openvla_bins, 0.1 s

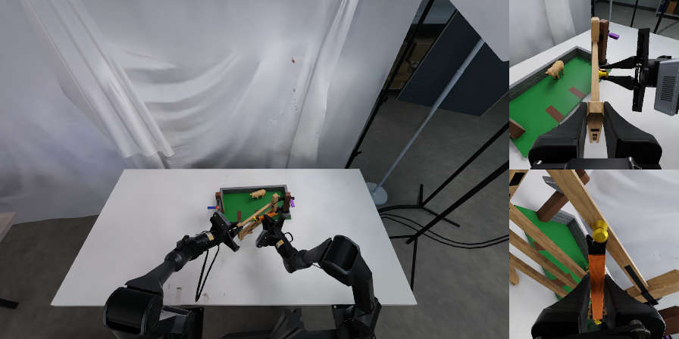R 45 216 935, -44 -54 72, 46 -82 -34, 15. L -67 229 855, 67 -13 73, 65 58 -49, 18. Camera 967, -1 -66 -75

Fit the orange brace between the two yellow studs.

128 129 128 129 129 127 0 128 130 130 128 128 128 0
